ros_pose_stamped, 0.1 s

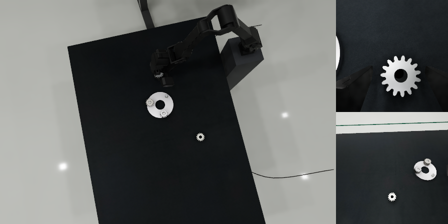R 438 -8 38, 46 -2 -89, -3 -100 1, 67. Camera 485 378 1185, -4 -15 -99, -97 23 0
pose: {position: {x: 0.4378, y: -0.0079, z: 0.0379}, orientation: {x: 0.972, y: -0.011, z: 0.234, w: 0.006}}
gripper: {position: 0.0672}

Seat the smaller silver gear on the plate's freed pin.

pose: {position: {x: 0.4372, y: -0.0078, z: 0.0532}, orientation: {x: 0.973, y: -0.011, z: 0.232, w: 0.007}}
gripper: {position: 0.0676}
